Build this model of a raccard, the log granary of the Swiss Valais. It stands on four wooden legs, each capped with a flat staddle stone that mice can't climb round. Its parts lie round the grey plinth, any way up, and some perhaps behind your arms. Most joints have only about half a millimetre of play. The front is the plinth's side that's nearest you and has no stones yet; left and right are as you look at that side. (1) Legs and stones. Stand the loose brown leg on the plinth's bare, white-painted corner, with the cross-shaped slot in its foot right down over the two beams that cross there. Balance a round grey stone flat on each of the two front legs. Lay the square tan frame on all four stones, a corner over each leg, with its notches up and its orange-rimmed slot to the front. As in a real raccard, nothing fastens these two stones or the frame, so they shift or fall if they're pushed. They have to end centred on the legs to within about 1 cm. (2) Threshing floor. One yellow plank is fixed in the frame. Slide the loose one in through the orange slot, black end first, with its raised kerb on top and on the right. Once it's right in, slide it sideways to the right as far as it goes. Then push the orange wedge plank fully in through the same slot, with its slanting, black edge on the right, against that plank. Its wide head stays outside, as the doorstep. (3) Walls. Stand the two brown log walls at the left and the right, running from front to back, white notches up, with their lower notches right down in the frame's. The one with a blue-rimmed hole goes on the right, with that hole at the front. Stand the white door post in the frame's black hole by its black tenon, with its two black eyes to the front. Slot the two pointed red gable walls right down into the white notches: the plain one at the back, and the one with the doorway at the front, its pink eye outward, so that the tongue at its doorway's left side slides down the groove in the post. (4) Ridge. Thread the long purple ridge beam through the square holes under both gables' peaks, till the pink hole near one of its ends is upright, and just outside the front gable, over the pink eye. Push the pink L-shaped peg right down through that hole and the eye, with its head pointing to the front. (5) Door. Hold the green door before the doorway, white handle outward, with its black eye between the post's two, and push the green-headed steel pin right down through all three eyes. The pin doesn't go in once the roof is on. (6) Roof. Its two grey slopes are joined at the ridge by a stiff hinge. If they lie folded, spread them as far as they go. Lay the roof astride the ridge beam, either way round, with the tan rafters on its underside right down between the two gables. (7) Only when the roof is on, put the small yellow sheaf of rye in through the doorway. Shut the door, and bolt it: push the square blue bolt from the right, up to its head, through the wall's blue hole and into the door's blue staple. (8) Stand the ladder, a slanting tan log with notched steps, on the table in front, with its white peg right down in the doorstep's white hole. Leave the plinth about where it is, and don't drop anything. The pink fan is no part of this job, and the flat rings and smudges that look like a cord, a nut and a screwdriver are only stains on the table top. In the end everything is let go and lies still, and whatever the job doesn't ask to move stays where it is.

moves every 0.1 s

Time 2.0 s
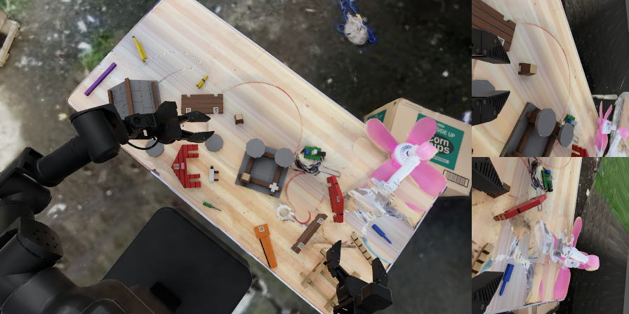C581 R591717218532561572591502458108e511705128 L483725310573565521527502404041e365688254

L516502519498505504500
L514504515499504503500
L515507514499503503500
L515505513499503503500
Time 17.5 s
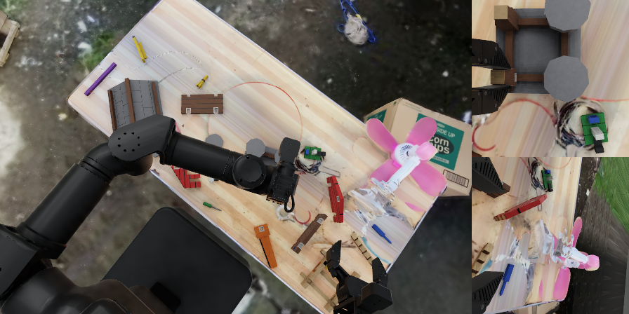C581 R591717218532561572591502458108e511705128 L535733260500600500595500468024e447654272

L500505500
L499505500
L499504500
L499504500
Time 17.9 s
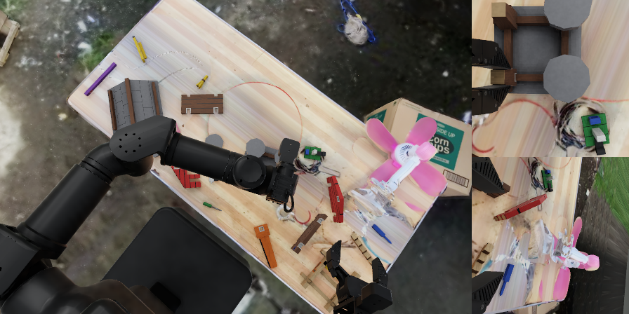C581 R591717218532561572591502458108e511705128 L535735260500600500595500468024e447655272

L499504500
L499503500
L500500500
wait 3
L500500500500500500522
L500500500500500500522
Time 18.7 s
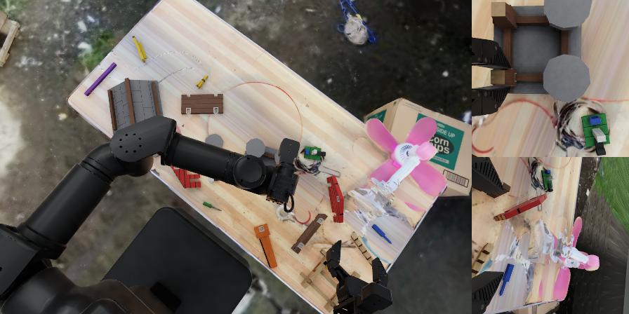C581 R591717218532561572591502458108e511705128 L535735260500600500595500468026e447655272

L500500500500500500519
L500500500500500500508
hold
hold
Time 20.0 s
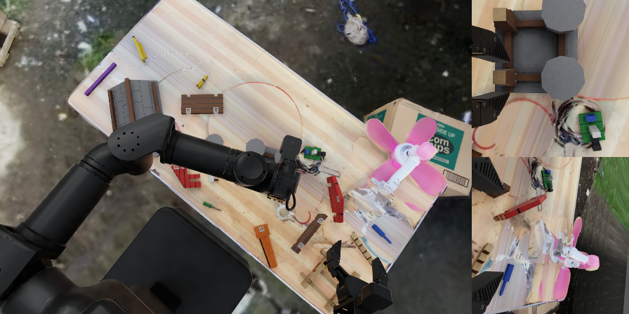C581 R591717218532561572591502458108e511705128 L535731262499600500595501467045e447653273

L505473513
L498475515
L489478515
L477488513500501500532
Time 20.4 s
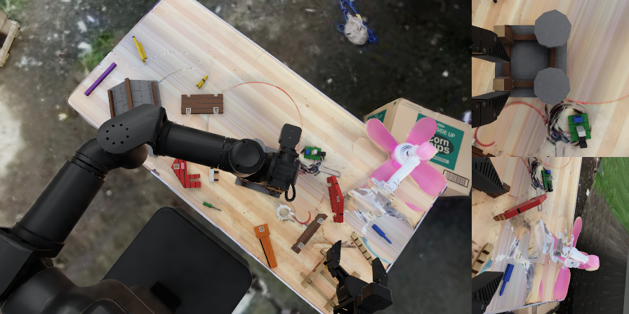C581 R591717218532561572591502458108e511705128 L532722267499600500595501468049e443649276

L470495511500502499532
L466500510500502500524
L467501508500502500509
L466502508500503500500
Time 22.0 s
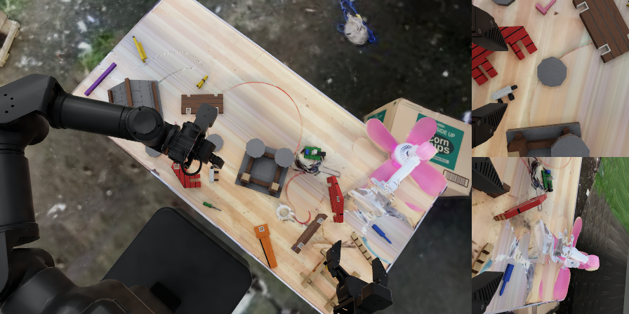C581 R591717218532561572591502458108e511705128 L476725282500600500589500455078e389643288

L466501511501502500500
L466502510500503500500
L466501509
L466501511500502500500
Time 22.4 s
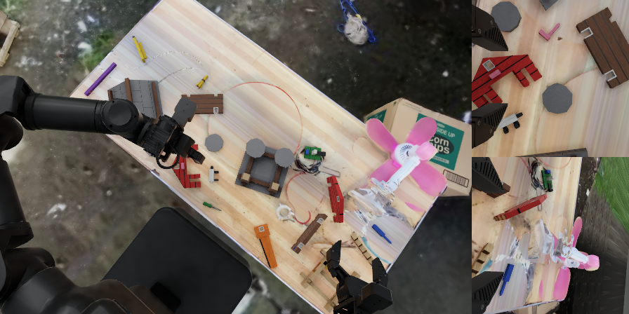C581 R591717218532561572591502458108e511705128 L461726286499600499588500452078e376642285

L467501510
L466502511501502499500
L467502510
L466502509500502500500
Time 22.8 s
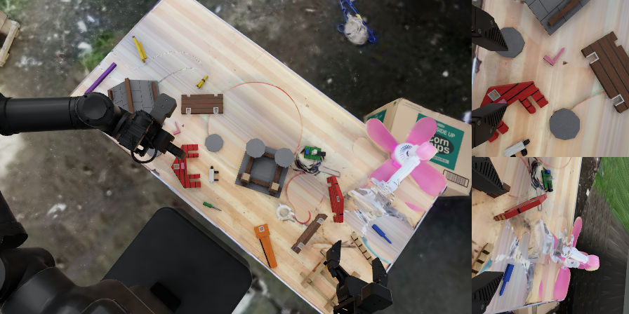C581 R591717218532561572591502458108e511705128 L447728290500600500586500449078e364641279

L466502510
L468502511
L481501507500500500500
L486503506
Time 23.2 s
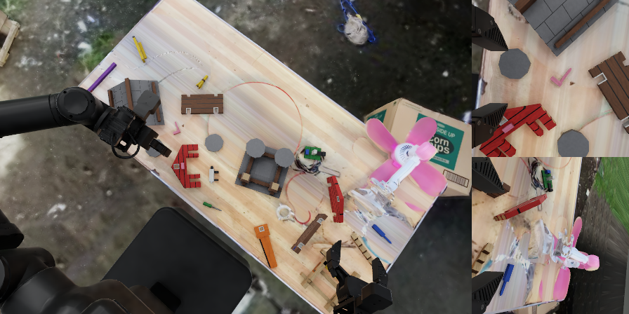C581 R591717218532561572591502458108e511705128 L437729293500600499585500447078e357641275

L485505506501501500500
L483506506
L487505503
L490503503
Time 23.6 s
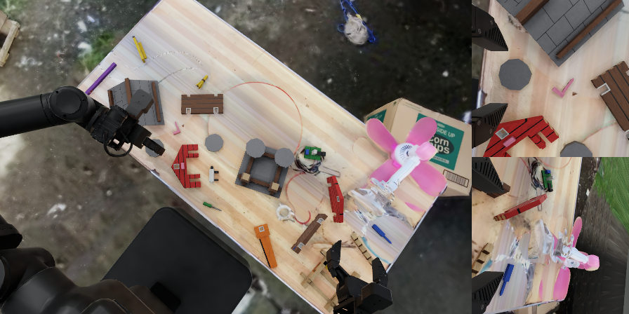C581 R591717218532561572591502458108e511705128 L431731295500600500585500447078e354641272

L495505502
L498507501
L499508500
L500508500
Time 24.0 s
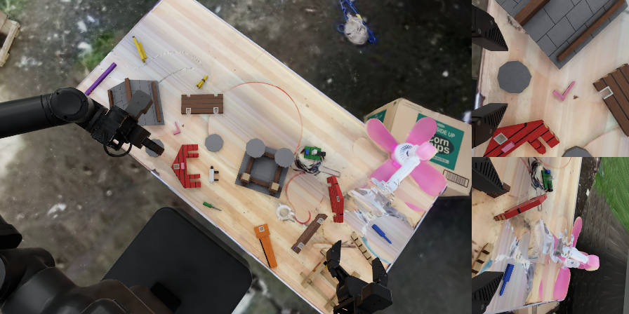C581 R591717218532561572591502458108e511705128 L430733295500600500585500447078e354641272

L500508500
L500507500
L500504500
hold
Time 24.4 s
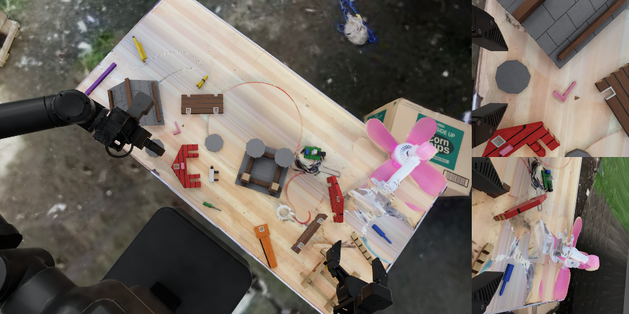C581 R591717218532561572591502458108e511705128 L430735295500600500585500447078e355641273

hold
hold
L500510501
L500518501499501500500
L499514499
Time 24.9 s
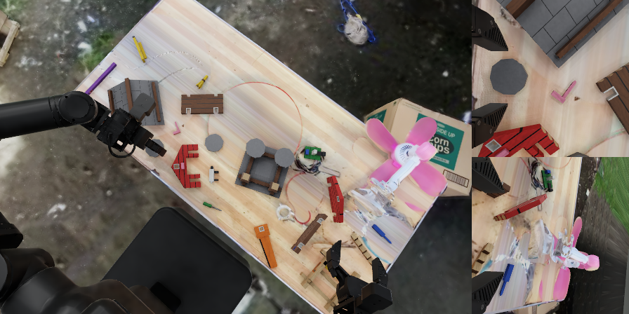C581 R591717218532561572591502458108e511705128 L431739295500600500584500446078e356642274

L499512500
L500513500
L499513499
L499510499
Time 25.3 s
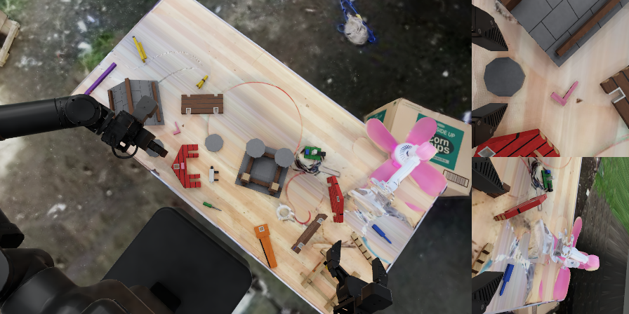C581 R591717218532561572591502458108e511705128 L431744295500600500584500446078e357643274

L499508500
L500507500
L500507500
L500508499
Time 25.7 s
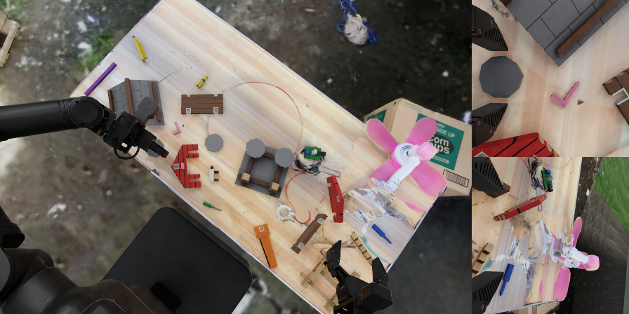C581 R591717218532561572591502458108e511705128 L431747295500600500584500446078e358643275

L499508499
L499504499
hold
L500500501500500500460
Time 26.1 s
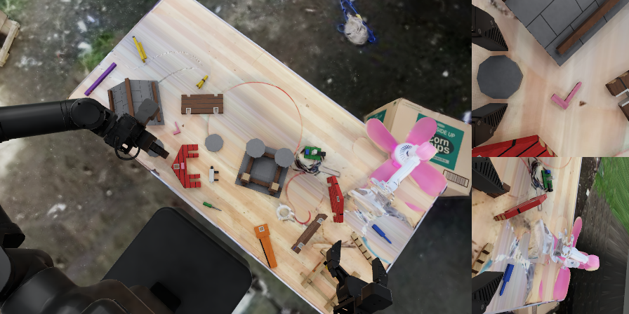C581 R591717218532561572591502458108e511705128 L430749295500600499584500446073e359644275

L500500501500500500460
L500500500500500500460
L500501498499500500460
L500501498499500500460
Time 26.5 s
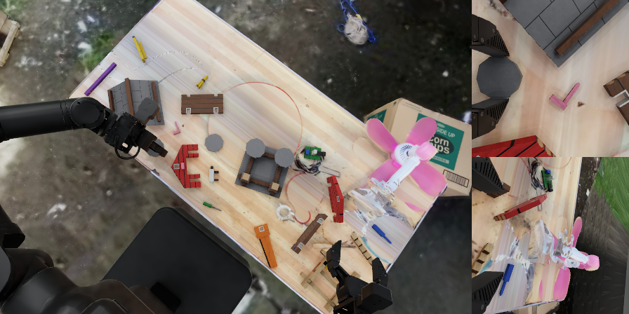C581 R591717218532561572591502458108e511705128 L430748296500600500584500446064e359644275

L500501498500500500460
hold
L500501498
L499501498
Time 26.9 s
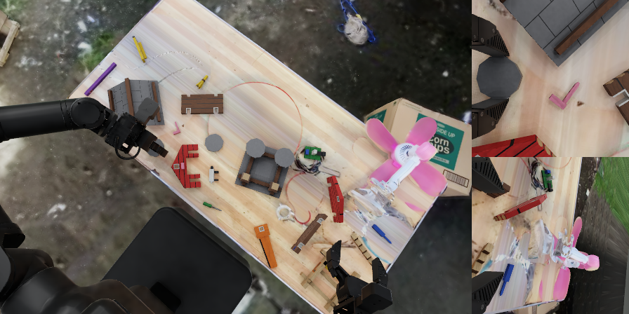C581 R591717218532561572591502458108e511705128 L431748296500600500584500446064e359644275

L499501498
L499501498
L499501498
L499501498
L499501498
L499491498
L499482498
L513475498500502500490
L526472495501505499490
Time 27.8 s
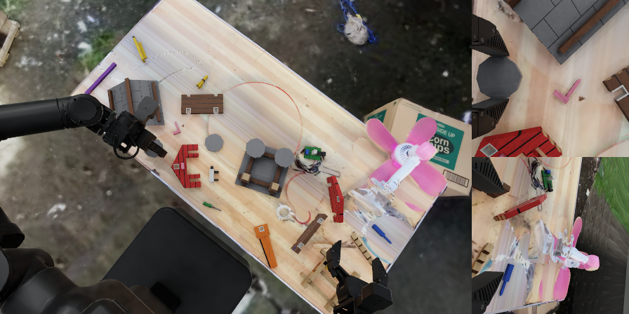C581 R591717218532561572591502458108e511705128 L433742294499600498584500445064e359643276

L534478492501507498490
L534485491501507499490
L534489491501507500490
L535489490501507499490
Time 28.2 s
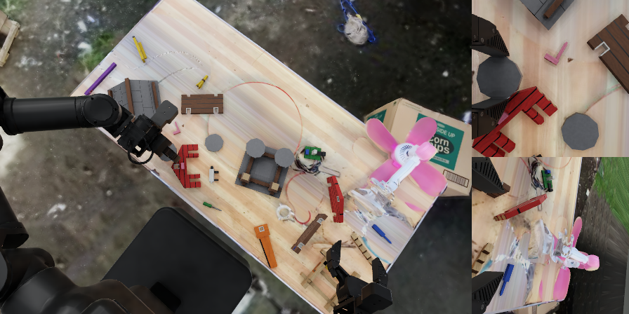C581 R591717218532561572591502458108e511705128 L446737289499600499578500437064e368643281

L534489491501507499490
L533489492501508499490
L534489492501508499490
L534489491501508500490
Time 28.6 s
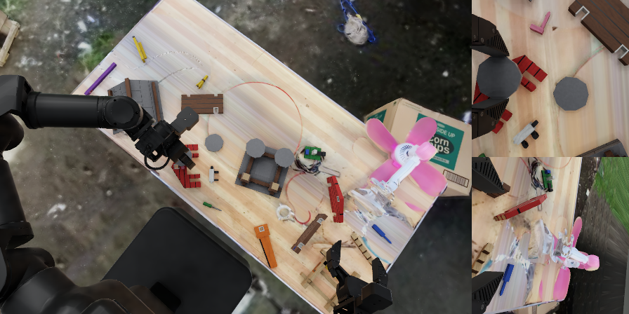C581 R591717218532561572591502458108e511705128 L460733284500600499570500429064e379643286

L534490491501508500490
L534490492501508499490
L534489492500508499490
L533489492500508499490
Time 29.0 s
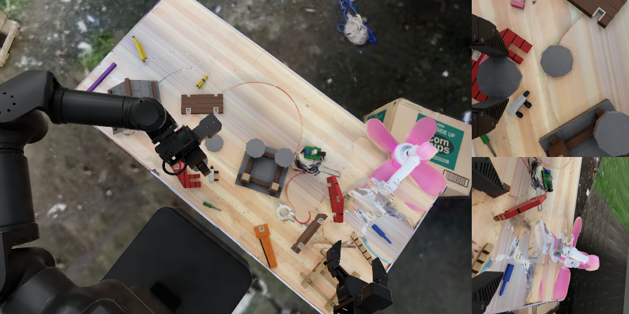C581 R591717218532561572591502458108e511705128 L473730280500600499561499421064e393642289

L534490492501508499490
L534490491501508499490
L534489491501508499490
L534490491501508499490
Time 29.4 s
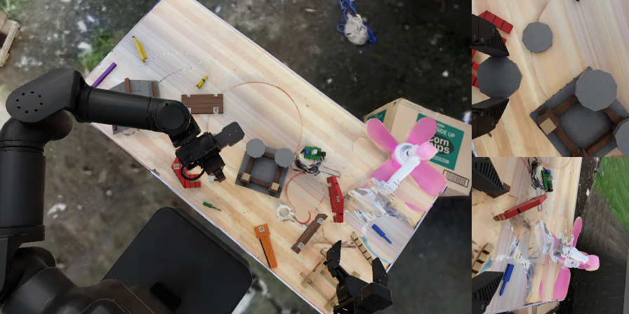C581 R591717218532561572591502458108e511705128 L487727276500600500551500414064e407640289

L535490491501507500490
L534490491500507500490
L534490492501507499490
L534491492501505499490
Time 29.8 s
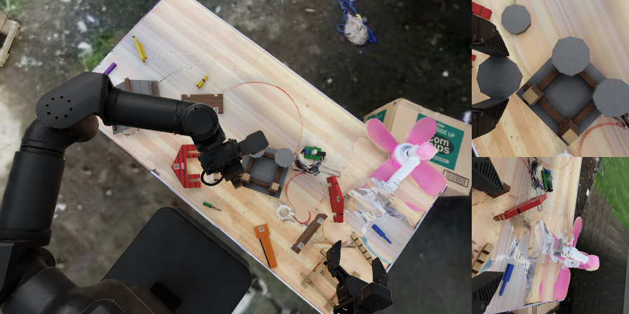C581 R591717218532561572591502458108e511705128 L498725272500600500543500410064e421639287

L531492492500505499490
L520494495500503499490
L514501498501502499490
L513507498
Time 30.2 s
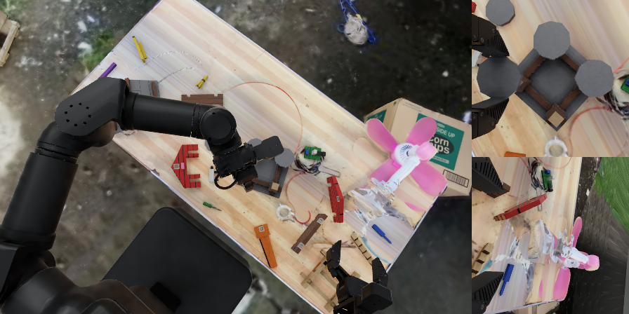C581 R591717218532561572591502458108e511705128 L508724269501600501538500408064e430639284

L511508496500502500490
L508506497
L505506499
L502507499
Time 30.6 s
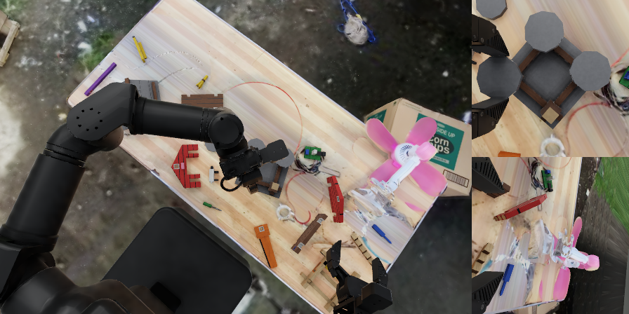C581 R591717218532561572591502458108e511705128 L511727268501600501536501407064e434640282

L500507499
L501506499
L501506500
L501504500
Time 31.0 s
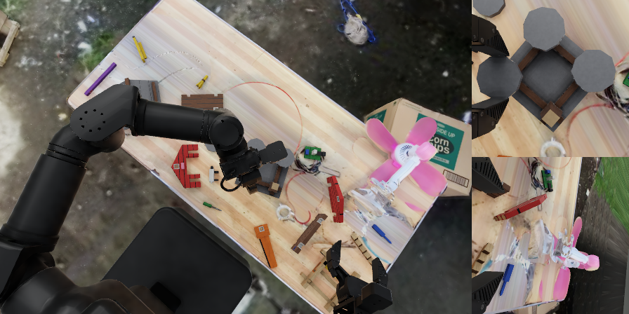C581 R591717218532561572591502458108e511705128 L511730268501600501536501407064e434642282

L501502499
hold
L502499499
L502498499
L501498500
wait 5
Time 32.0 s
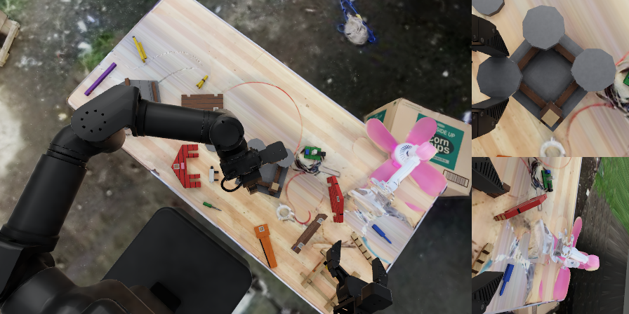C581 R591717218532561572591502458108e511705128 L511731268501600501536500407063e435643282

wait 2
L500501500
L500503500499501500490
L500504500
L500506500
L500505498
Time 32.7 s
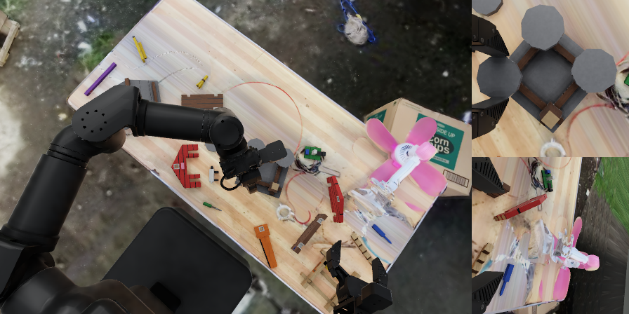C581 R591717218532561572591502458108e511705128 L511732268501600500536500407063e435643282

L500504498
L501503499
L501502499
hold
